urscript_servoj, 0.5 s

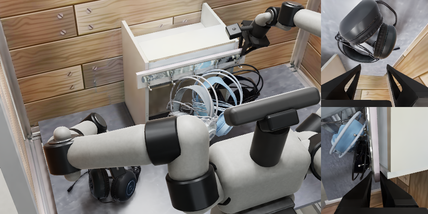R joints 38 136 61 -100 53 12 -62, 541 -269 374, 25 26 -93, 97 -5 24, 19. L joints -57 55 -78 -90 -63 -27 -40, 435 264 140, 25 9 -96, -21 98 3, 66. Camera -433 366 1235, 67 -23 -71, -33 -94 0
servoj([0.6563, 2.3748, 1.0704, -1.7477, 0.9327, 0.2127, -1.0824]) # right
rq_move(201) # right
servoj([-0.9988, 0.9632, -1.3633, -1.5673, -1.0964, -0.4699, -0.6927]) # left
rq_move(68) # left

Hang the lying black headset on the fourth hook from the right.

rq_move(230) # right
servoj([-0.9376, 0.7957, -1.2058, -1.3960, -0.7668, -0.4071, -0.8613]) # left
rq_move(65) # left
